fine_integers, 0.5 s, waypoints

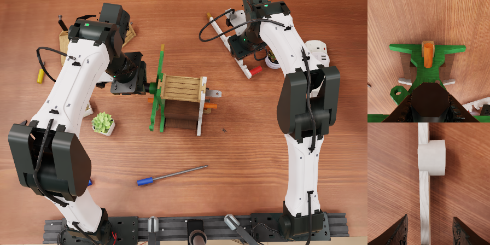R 511 -154 43, 20 14 -97, 44 -90 -5, 38. L 353 125 152, -1 -32 -95, 99 -13 3, 24. Camera 27 19 880, 30 0 -95, -3 -100 -1
51078,-15363,4300,-29495,-6698,-3422,3762,35348,12454,15164,21801,18990,-3214,2382

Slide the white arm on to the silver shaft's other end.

50629,-14829,2210,-29494,-6860,-3100,3720,35347,12459,15156,21778,19019,-3241,0
